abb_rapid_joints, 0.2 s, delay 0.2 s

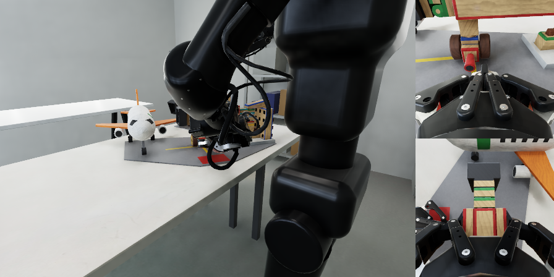R joints 81 -20 -7 73 -93 34 8, 438 -45 138, 27 43 -86, 85 -53 0, 64. L joints -29 6 -3 -70 125 17 28, 360 -23 31, 71 -58 -41, -64 -77 0, 0. Camera -131 587 296, 62 -73 -29, -77 -64 0
T_ROB_R: MoveAbsJ [81.1,-20.2,-6.8,72.8,-93.1,34.2,7.6], vmax, fine, tool0;
T_ROB_R: g_MoveTo 64.5;
T_ROB_L: MoveAbsJ [-29.3,5.7,-2.7,-69.7,125.5,16.6,27.7], vmax, fine, tool0;
T_ROB_L: g_MoveTo 0.0;

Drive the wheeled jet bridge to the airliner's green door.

T_ROB_R: g_MoveTo 60.8;
T_ROB_L: MoveAbsJ [-29.9,3.4,-3.2,-66.0,124.7,17.0,26.1], vmax, fine, tool0;
